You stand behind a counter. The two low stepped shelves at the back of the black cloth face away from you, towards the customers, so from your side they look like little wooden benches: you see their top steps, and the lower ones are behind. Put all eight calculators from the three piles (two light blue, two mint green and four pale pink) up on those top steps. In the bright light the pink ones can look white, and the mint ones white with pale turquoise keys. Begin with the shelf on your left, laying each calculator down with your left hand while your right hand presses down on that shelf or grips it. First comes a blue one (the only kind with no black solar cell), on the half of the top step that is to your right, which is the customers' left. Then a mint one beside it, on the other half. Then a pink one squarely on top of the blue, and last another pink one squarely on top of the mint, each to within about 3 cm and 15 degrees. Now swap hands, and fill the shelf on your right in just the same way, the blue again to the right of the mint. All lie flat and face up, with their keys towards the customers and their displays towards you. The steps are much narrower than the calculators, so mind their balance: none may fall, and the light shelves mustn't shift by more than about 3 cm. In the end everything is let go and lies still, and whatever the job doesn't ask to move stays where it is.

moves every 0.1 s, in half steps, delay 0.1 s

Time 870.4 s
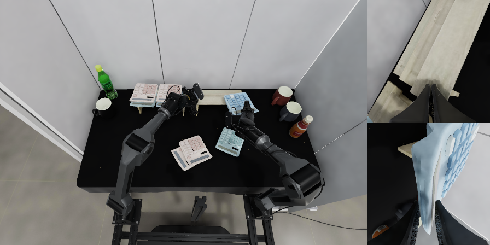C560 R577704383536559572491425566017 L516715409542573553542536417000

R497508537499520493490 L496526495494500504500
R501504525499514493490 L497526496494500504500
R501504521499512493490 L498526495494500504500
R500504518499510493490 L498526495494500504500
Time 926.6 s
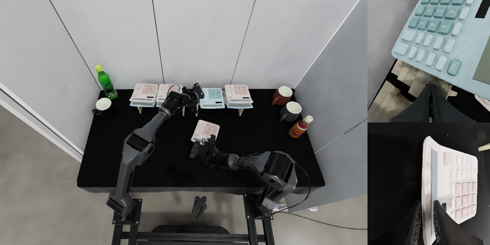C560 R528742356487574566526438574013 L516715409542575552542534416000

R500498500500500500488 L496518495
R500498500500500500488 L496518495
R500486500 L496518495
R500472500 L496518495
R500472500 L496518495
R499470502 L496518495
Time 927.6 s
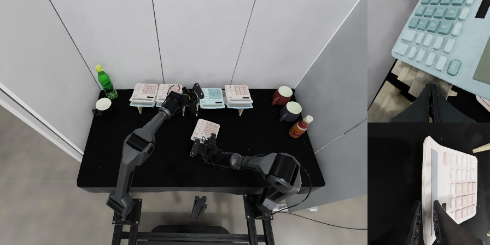C560 R527736355486574565527439575013 L516715409542575552542534416000

R504472505 L496518495
R504474505 L496518495
R502478505 L496518495
R502484505 L496518495
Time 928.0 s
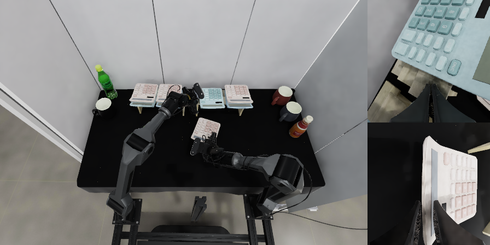C560 R528734355487574565527439575013 L516715409542575552542534416000

R503488504 L496518495
R503490504 L496518495
R503490504 L496518495
R503492504 L496518495
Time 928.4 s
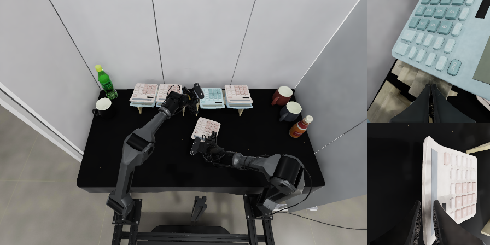C560 R528733356487574566526439575013 L516715409542575552542534416000

R501492503 L496518495
R499494502 L496518495
R499496502 L496518495
L496518495
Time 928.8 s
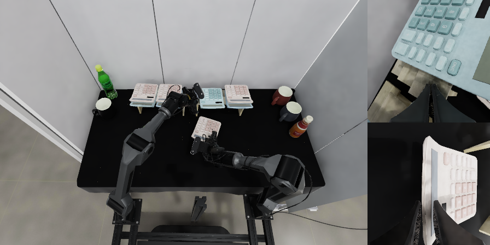C560 R528732356487574566527438574013 L516715409542575552542534416000

L496518495
L496518495
R510478489497496496490 L496518495
R522454480496490495490 L496518495
R532436472494486495490 L496518495
R536432469492482494490 L496518495
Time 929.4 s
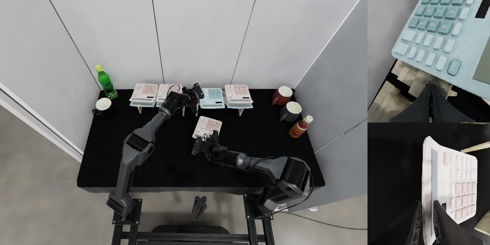C560 R530726353485575565522439576013 L516715409542575552542534416000

R539434473490480493490 L496518495
R540436475490480493490 L496518495
R537436476492476494490 L496518495
R533436479492474494490 L496518495
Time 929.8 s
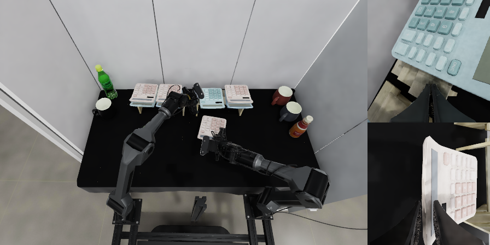C560 R537714349482578559511442580013 L516715409542575552542534416000

R532432485493472496490 L496518495
R532430490495472497490 L496518495
R528428507501470494490 L496518495
R521428524505466491490 L496518495
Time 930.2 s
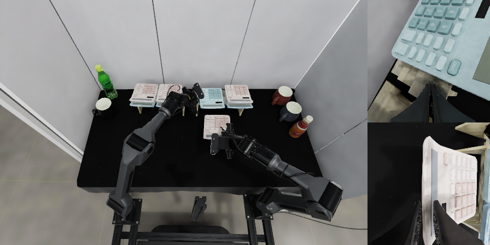C560 R543702347476581553497444583013 L516715409542575552542534416000

R511448553510470485490 L496518495
R502466575512474481490 L496518495
R496486588510482480490 L496518495
R491498592506488483490 L496518495
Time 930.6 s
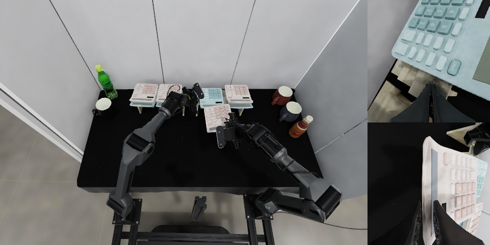C560 R545694357476581554479441578013 L516715409542575552542534416000

R488504593505494489490 L496518495
R485506596504496493490 L496518495
R487506574 L496518495
R484506575502502505490 L496518495
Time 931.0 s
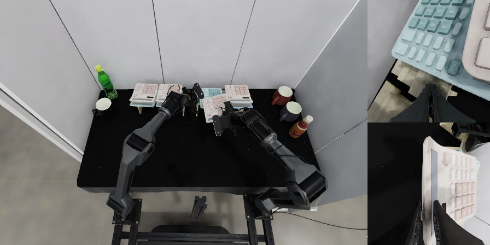C560 R544695370480582554472442577013 L516715409542575552542534416000

R483506581500506513490 L496518495
R482506592499508515490 L496518495
R485506578502506514490 L496518495
R487508565498508517490 L496518495
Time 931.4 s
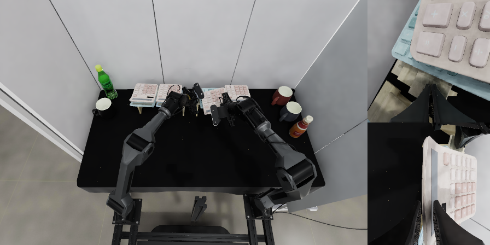C560 R543696381478582553477443579013 L516715409542575552542534416000

R489508557496510521490 L496518495
R491508554494510521490 L496518495
R491510547494508520490 L496518495
R493510539496508516490 L496518495
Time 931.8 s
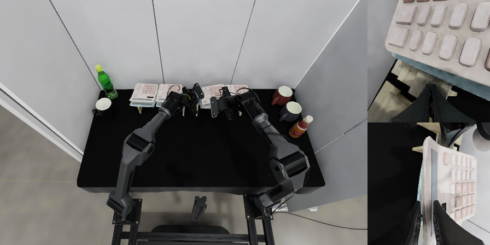C560 R542697388473582551486444582013 L516715409542575552542534416000

R495508531496506512490 L496518495
R497508528496506512490 L496518495
R497508528495506513490 L496518495
R497510528494508515490 L496518495
